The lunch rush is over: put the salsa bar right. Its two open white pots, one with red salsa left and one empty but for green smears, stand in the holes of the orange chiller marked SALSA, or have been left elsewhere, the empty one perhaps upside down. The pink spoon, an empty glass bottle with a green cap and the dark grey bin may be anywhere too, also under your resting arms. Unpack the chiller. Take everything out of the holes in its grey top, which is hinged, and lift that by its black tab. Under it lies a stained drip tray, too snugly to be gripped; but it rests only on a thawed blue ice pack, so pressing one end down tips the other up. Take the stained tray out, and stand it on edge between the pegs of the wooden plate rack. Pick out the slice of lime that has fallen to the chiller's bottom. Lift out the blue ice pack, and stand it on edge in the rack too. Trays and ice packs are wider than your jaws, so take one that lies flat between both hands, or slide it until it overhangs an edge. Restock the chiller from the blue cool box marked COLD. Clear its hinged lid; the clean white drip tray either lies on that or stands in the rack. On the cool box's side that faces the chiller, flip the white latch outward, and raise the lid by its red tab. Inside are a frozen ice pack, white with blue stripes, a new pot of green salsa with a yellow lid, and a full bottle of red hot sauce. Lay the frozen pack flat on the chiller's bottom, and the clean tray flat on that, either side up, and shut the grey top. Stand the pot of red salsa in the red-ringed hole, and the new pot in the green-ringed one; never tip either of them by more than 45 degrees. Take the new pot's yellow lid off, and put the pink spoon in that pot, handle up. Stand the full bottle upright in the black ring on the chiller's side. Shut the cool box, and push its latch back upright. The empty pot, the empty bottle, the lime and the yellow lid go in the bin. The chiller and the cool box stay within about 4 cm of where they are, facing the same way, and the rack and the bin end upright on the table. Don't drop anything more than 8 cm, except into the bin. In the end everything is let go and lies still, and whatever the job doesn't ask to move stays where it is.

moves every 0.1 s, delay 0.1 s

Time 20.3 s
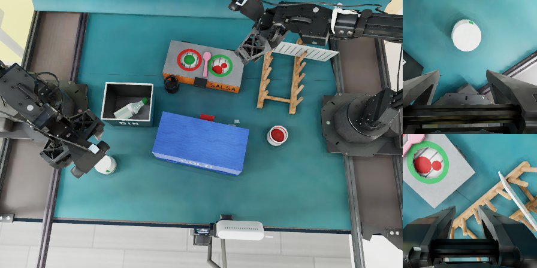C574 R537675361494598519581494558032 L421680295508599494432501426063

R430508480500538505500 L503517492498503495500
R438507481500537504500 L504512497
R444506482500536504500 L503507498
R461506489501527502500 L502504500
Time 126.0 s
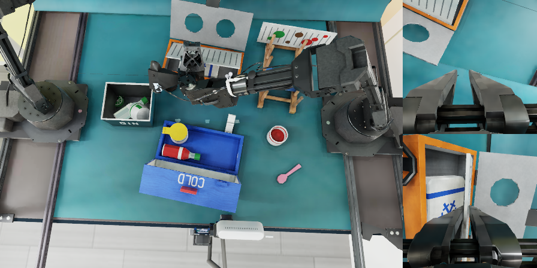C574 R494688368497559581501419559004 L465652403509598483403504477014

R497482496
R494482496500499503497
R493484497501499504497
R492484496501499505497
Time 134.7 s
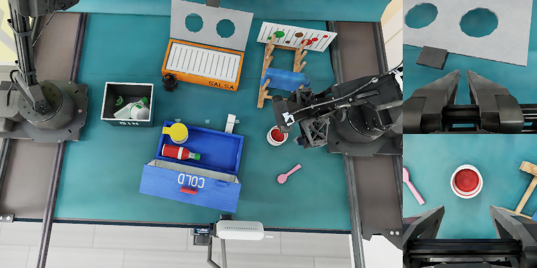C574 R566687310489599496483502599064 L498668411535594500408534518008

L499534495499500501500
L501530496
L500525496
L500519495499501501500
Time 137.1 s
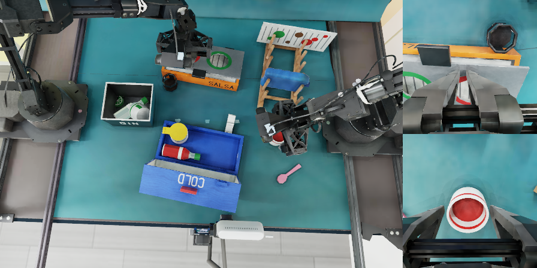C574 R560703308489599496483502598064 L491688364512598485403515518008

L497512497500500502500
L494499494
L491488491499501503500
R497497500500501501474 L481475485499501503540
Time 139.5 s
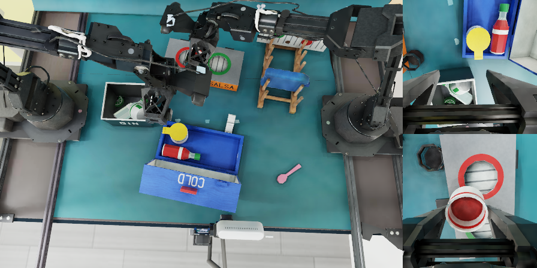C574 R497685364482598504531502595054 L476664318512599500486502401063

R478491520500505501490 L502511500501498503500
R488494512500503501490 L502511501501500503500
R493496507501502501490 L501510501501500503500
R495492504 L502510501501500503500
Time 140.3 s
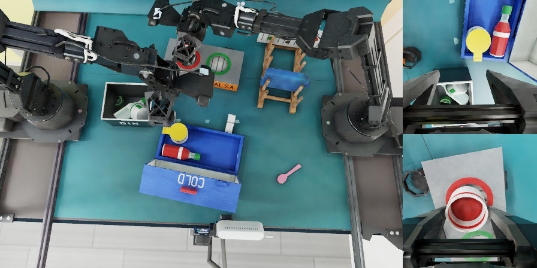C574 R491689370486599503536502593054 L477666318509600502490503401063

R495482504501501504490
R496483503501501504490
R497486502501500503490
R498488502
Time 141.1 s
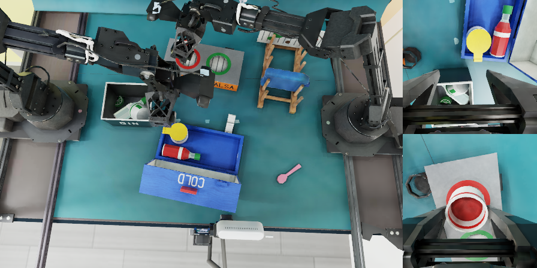C574 R490686371483598505536502593054 L477666318509600502490503401063

hold
hold
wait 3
R502504500500500498490 L501509494501507499500
R504509500499500497490 L502517489501514497500
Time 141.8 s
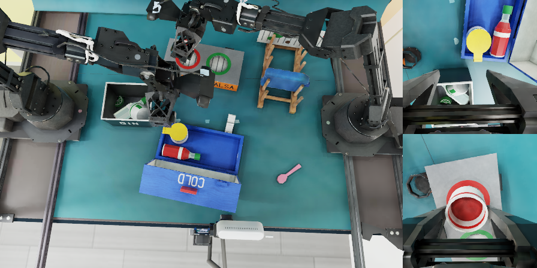C574 R490685371483598505536502593054 L477666318510600502489503401063

R504511499498500496490 L508527481501526493500
R505513500498500496490 L514532477501535489500
R504516500499500496490 L515531478501533489500
R503519500499500496490 L512529482501526491500
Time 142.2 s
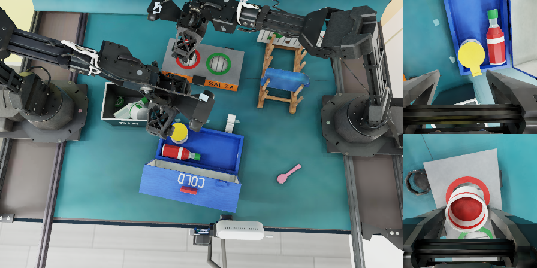C574 R491685371485599504537502593054 L482676312523597497453509412063

R502521499499500496490 L505526491501514497500
R502523499498500496490 L499524496500506503500
R502524499499500496490 L497515500500501504500
R502522500499500496490 L496508501
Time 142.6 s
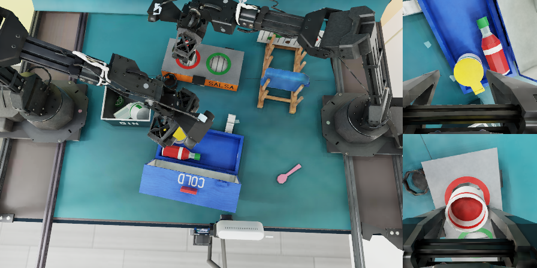C574 R491687371486599504537502593054 L484683310524597495442510419063

R501521499499500497490 L497503501
R501518499499500497490 L497502501
R501516499 L497503501
R502517498499500497490 L497503501
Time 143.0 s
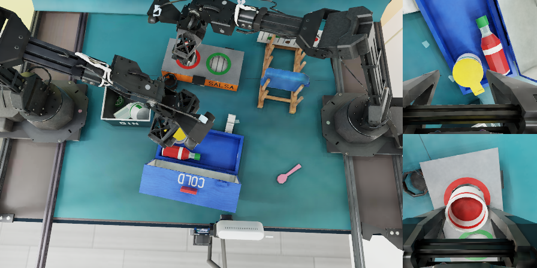C574 R491688371486599504537502593054 L484684310524597495442510419063

R502517499499500497490 L497502501
R502516499499500497490 L497502501
R502512499 L498501501
R501508499
R500504499
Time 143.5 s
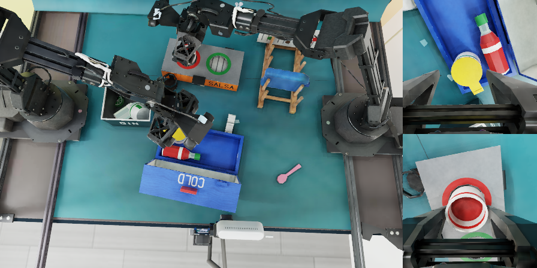C574 R491691371489599503537502593054 L483684310523597495442509419063

hold
hold
hold
hold
R499498500500500501514 L496508502500500504500
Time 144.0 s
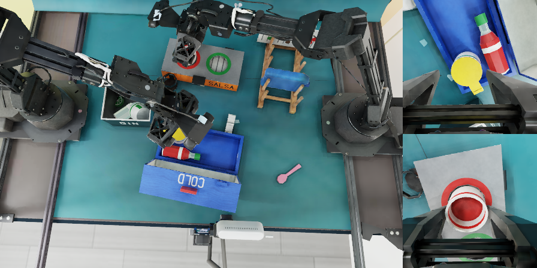C574 R492692371489599503537502593054 L483684310523597495442509419063

R498495500500500501512 L490517505501500508500
R504485498500500500509 L489523506502500510500
R509476496 L490523506502500509500
R521467485499496500500 L495522505501499506500
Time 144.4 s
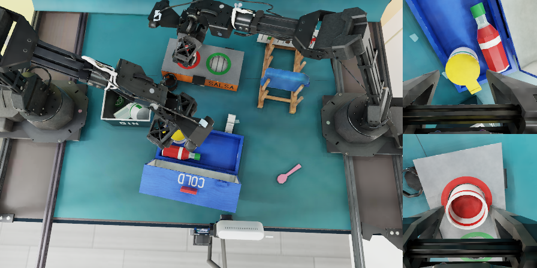C574 R493692371490600502537502593064 L481689310515599496441506420063

R532462476499492501500 L498521504501499504500
R545471461499487501500 L501517502
R553480450500483503500 L502514502500499502500
R556490443500480504500 L501509502
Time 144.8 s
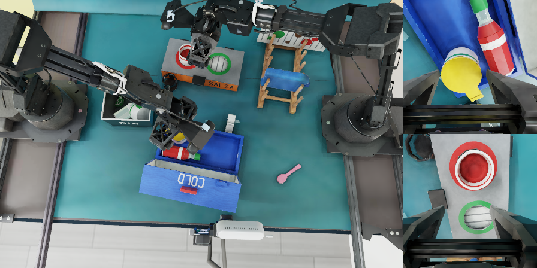C574 R505683362491600500528502596064 L480695310510599497441504420063

R557496442500479504500 L501504502
R559502443499479503468 L502501502
R560505444499480503468 L503500503
R560508444499480502480 L503500502
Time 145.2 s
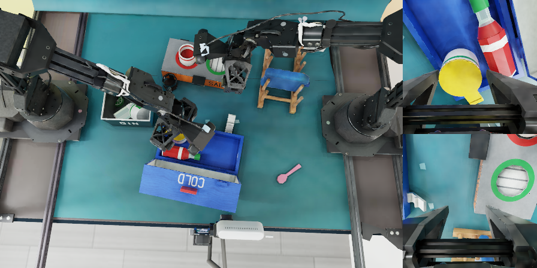C574 R526682341487599497501503600035 L480697310508600497441503419063

R560509444499480502500 L502499502
R561511444499479502500 L502499501
R561512445499479502500 L502499501
R562514445499479501500 L503497500500500499474
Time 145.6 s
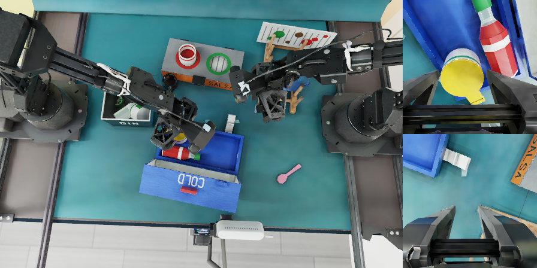C574 R545684321484598493477503597032 L480697311508600497441503419063

R562515445500478501500 L505495500500500498474
R562515446500478500500 L504486500500500498484
R562515449500479500500 L504478501500500498485
R557515457500482499500 L504468504500499498485
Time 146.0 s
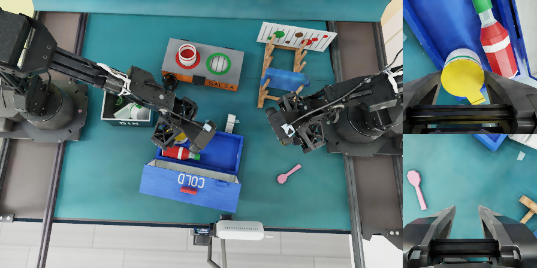C574 R564687301482598488453502588032 L481696311508600497441503419053

R552515462501485499500 L505462508500498497490
R538517475502490498500 L511462519500493497490
R527519483502493497500 L516463529500488497490
R512520492502497498500 L525469547500481496490
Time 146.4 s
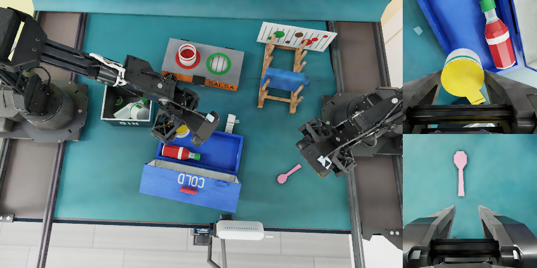C574 R576689289483597485442502582032 L483687315509600498445503417053

R504521496 L532473561500476495490
R502517499 L537482571500473495490
R503512501 L538490574500472496490
R505510502 L538494572500472496490
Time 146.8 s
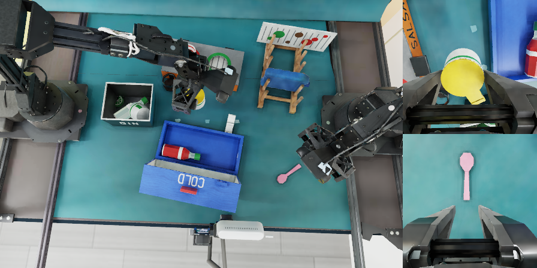C574 R576693287482597485441502581032 L494679334514599501471505404053

R506509503502499498500 L537495570500472496490
R506509503502499498500 L533495563500475496490
R505508502 L529494556500478497490
R504507502 L521496540500484498490
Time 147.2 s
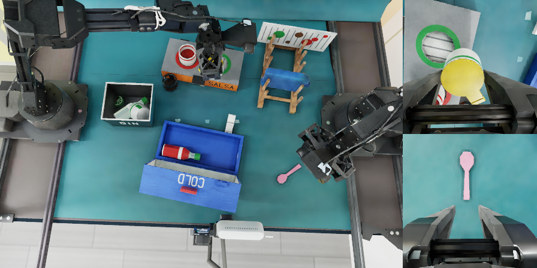C574 R576694287483597485441502581032 L509680358517598505508504400053

R502504502 L514500526500488500490
R502502501 L507505512500494501490
L503506503500498501490
L502502499
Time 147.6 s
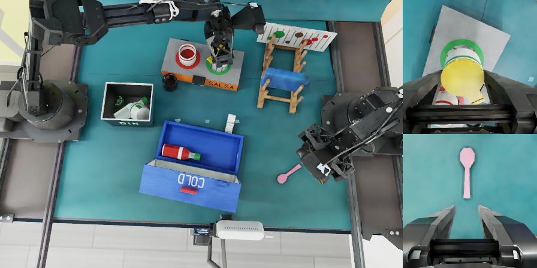C574 R577695288484598486441502580032 L512683364514599506517503402053

L502497500
L502495500
L502494500
L502494500
L502493501
L502493500
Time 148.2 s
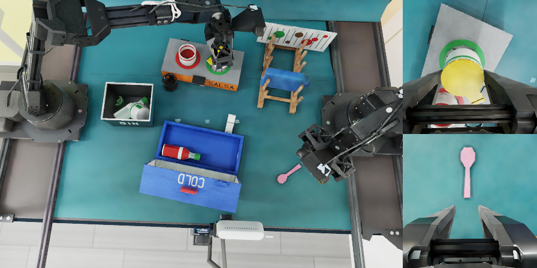C574 R577695288484598486440502580032 L512684365513599506517503402053

L502493500
L501495500
L501495499
L501496499
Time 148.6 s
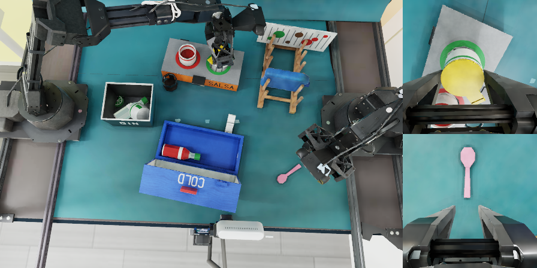C574 R577695288484598486440502580032 L512683365514599506518503402053

L501496499
L500497499
L501497499
L501497499
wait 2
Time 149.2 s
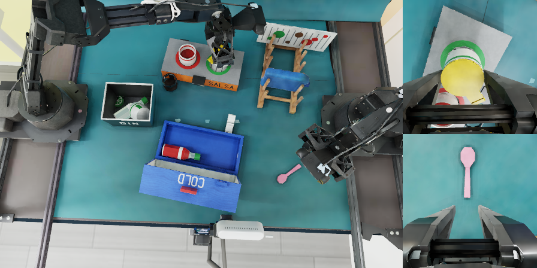C574 R577695288484598486440502580032 L512683365514599506518504402053

L498504501499500502490
L495509500498500504490
L495514499498500504490
L495517500498500504490
L496519500498500504490
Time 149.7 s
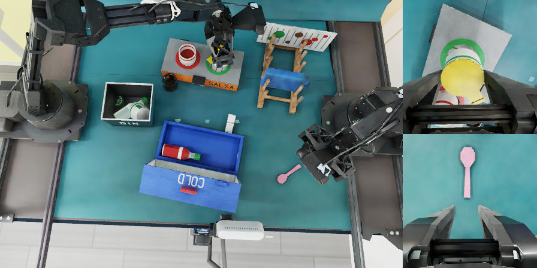C574 R577695288484598486441502580032 L512682365513599506518503402053

L496523501498500505490
L496524501498500505490
L497522500499500504490
L498517501499500503490
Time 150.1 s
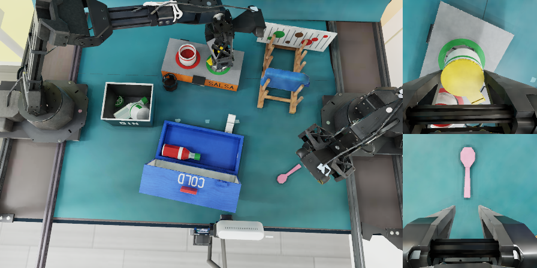C574 R577695288484598486441502580032 L511685364511599505518503402053

L498515501
L497514501499500503490
L497513501
L497512501
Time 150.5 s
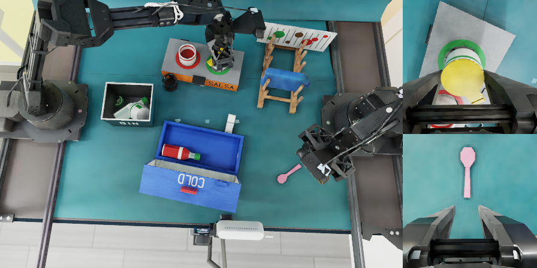C574 R577695288484598486441502580032 L512686364511599505518503402053

L497512501
L498510501
L498507501
L499503501
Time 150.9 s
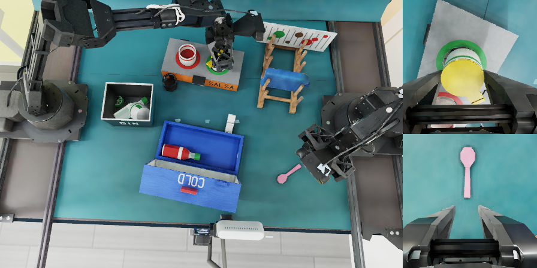C574 R577695288484598486441502580032 L511689364509600504518503402053

L499501501
hold
hold
L500499501500500500514
L501496501500500499512
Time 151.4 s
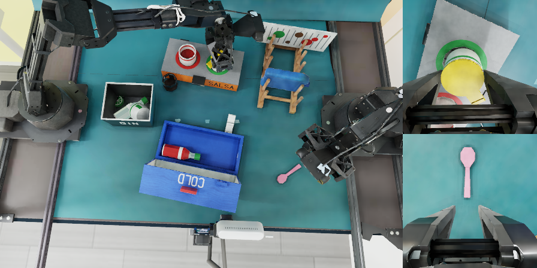C574 R577695288484598486441502580032 L511689364508600504518503402055

L500489500500500499509
L499481500
R500502500500500499500 L495476495500495501500
R501504501501500498500 L493472492499491501500
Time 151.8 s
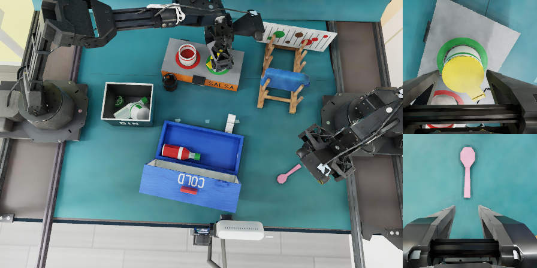C574 R577695288484598486441502580032 L510687364506600503520502402063

R498510498 L490477487499480502500
R493516495 L488482483499470503500
R490520493500501500500 L486491480498470505500
R490521492500502501500 L486497480498474506500
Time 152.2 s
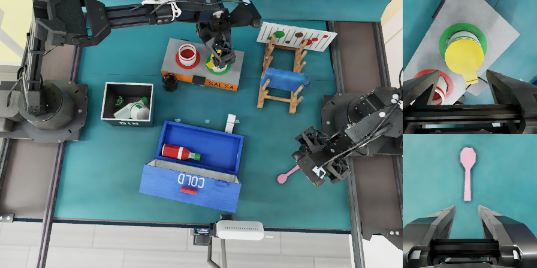C574 R576700287486598487441502581032 L507682361501600502551502414063

R492520494 L490503484499483504500
R493519495 L493507488499490502500
R494515496 L496508492500496501500
R495513496499500501500 L499508493
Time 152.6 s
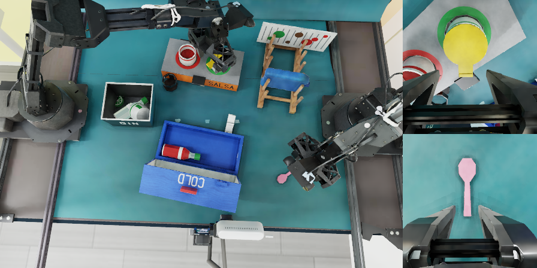C574 R573706285485598487442502582032 L505685358496600500565503424063

R497507498 L500505494
R499503499 L499503494
R502502502 L498503494500501500460
R502502502 L498503494500501500460
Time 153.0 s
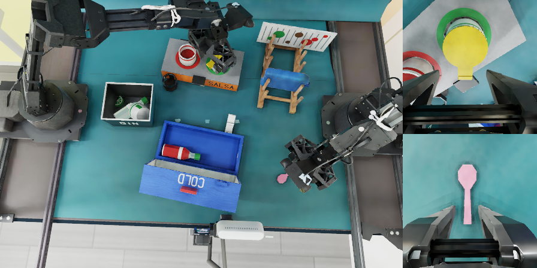C574 R572708284484598486442502582032 L505686358497600501566502425050

R501502501 L498501494500501500460
R502501502 L498500494500501501477
R501501501500500500468 L499499494500501501489
R500500501500500500468 L500498496500501500490
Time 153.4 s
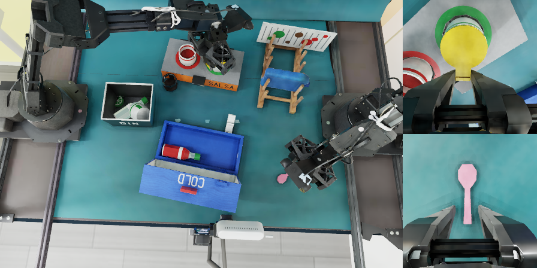C574 R572708284484598487442502582018 L505687357497600501565503424018

R499498499499500501482 L501496498500500499490
R497495498498500502492 L501495498500500499491
R494486500499501502492 L499487499
R493477502499502502492 L496479499
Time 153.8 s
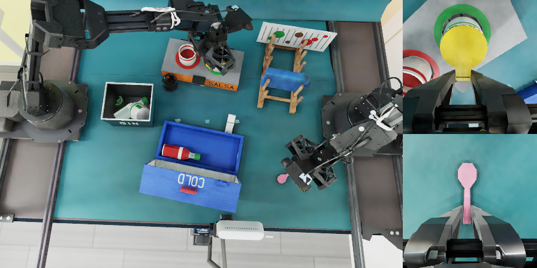C574 R572708284484598486443502582009 L505686357497600501565503424017

R484471513500505500492 L485472506502502498490
R475469523501507499492 L476470512503505497490
R465469540502509496492 L468471526507514489490
R459469552504510495492 L462473540511521483490
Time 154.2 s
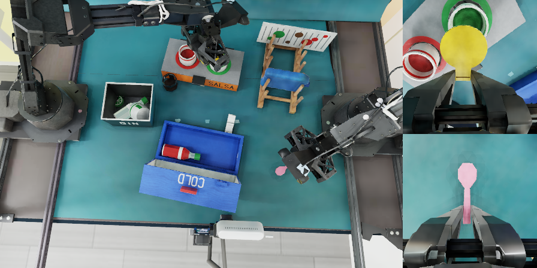C574 R568700290486598489446501584009 L499678357500600503560502420017

R457470559504511494492 L461477537509518486490
R456471561504510493492 L462482526506514493490
R456472562505509492492 L460492501497504509490
R456472562505509493492 L457499482491495521490
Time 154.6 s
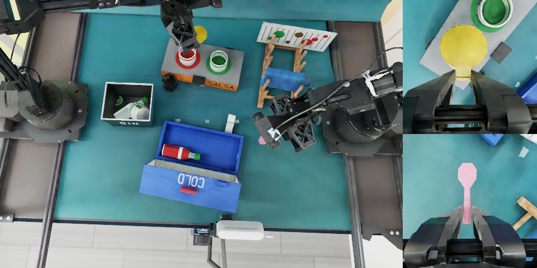C574 R556691312494600496456501590009 L485670367514598510541503409017

R456471563505509493492 L450502466489495528490
R456471564506509493492 L448500458490500528490
R455470565506509494492 L445500451492510524490
R456470565506509494492 L443500448493517521490
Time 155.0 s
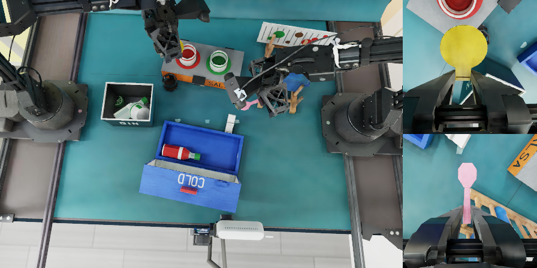C574 R541681337506600503467499595009 L465669354481598498540506409017

R457470565506509494492 L442500448493521518490
R459470564506509493492 L440501449493523518490
R466472557506508494492 L445504455493521517490
R473474550505507494492 L449506461494518517490
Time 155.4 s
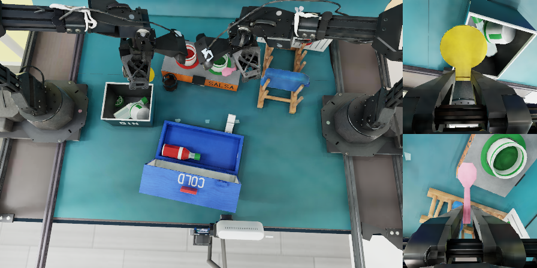C574 R529674358518598507478497597009 L445667337462592500513505401017

R481482536504504495492 L466517474496512513490
R488490525502503495492 L479527484497507508490
R493497513501502497492 L492528494498503504490
R496500507500500498492 L498525498499501503490
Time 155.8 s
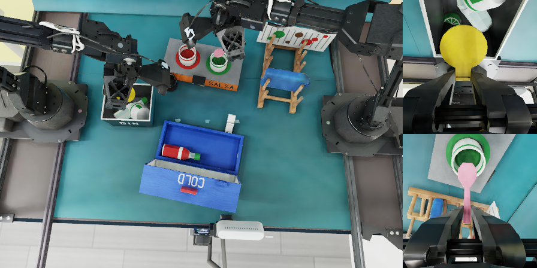C574 R525673367526596508482497598009 L436672331454589502502503400017

R497498504 L499518500499500503490
R497492504 L499511500499500503490
R498489504 L498508500499500504490
R497488503501500503492 L498506500499500504490
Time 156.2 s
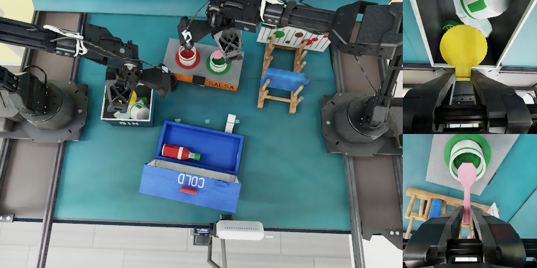C574 R525675367529595507482498598009 L436675331455589502501503400017

R498489503501500503492 L498506500499500504490
R498489503501500503492 L498506500499500504490
R498490503 L498504500499500503490
R499491502 L499502501
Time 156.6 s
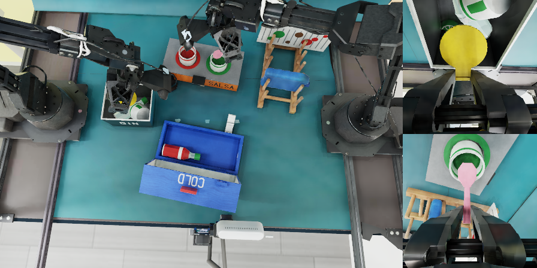C574 R524675368529595508481498598009 L436676331453588502501503400017

R499492502
R500494501
R500496500
R500497500
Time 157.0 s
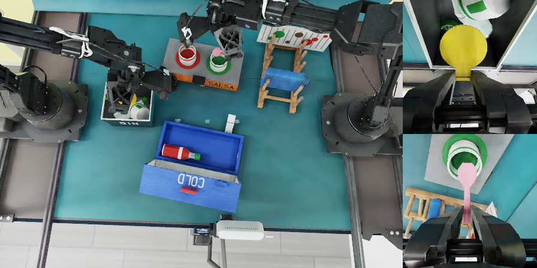C574 R524673368527596508482497598009 L436677331452588502501502400017

hold
hold
hold
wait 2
R501507500499500498492 L502499500500500499519
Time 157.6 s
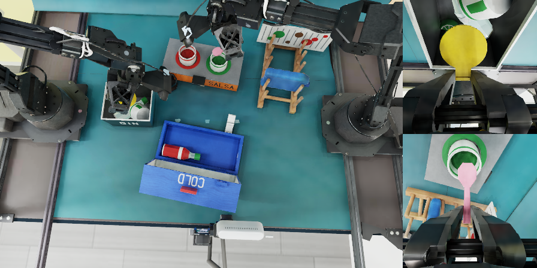C574 R524673368527596508482497598009 L436677331452588502501502400017

R503513500498500495492 L503498500500500498519
R504518500498500494492 L505489499500501499513
R504524499498500493492 L506480499
R502525499498500493492 L518480491499502498500
